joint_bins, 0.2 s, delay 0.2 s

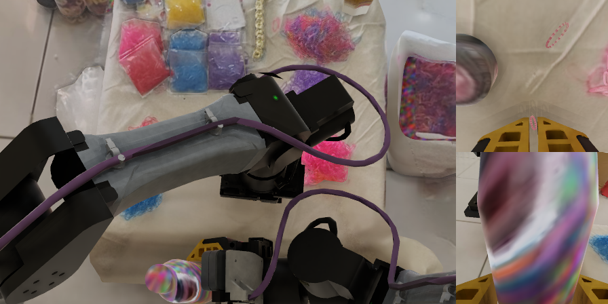R joints 66 100 18 61 -24 -13, 90 57 288, -2 95 -32, 100 5 7, 47. L joints -55 121 88 -58 1 -52, 223 -14 246, -1 0 -100, -5 -100 0, 2. Camera 1 3 1080, 31 3 -95, 6 -100 -1

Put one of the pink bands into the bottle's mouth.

128 128 128 128 128 128 10 126 104 126 118 130 170 0
